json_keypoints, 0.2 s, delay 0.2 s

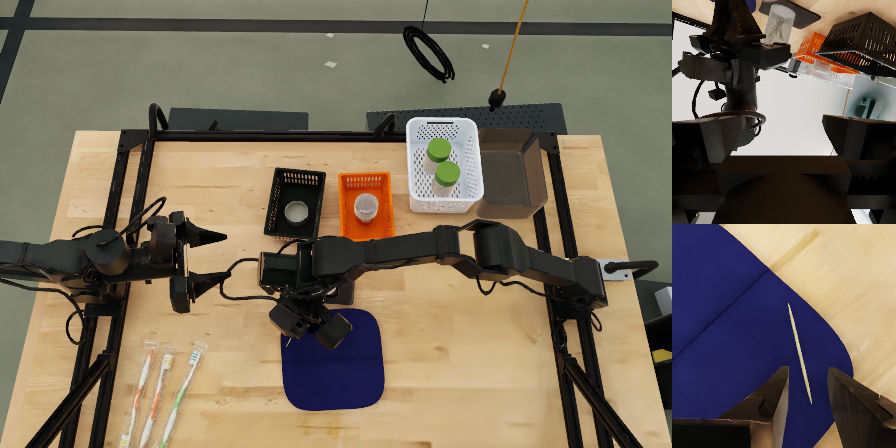R -63 80 27, -31 27 -91, 67 75 -1, 20. L 29 207 160, 18 -97 -17, 93 23 -28, 80. Camera -273 -2 1023, 39 1 -92, 1 -100 -1
{"right": {"points": [-25.1, 47.1, 136.5, -76.2, 65.0, 27.6, -49.5, 95.0, 27.4]}, "left": {"points": [7.3, 322.7, 180.3, 75.7, 217.8, 145.5, -17.4, 195.3, 173.6]}}

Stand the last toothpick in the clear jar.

{"right": {"points": [-25.4, 49.3, 124.3, -76.0, 66.2, 14.9, -49.1, 96.9, 14.9]}, "left": {"points": [7.3, 322.6, 180.4, 75.6, 217.7, 145.6, -17.4, 195.2, 173.8]}}
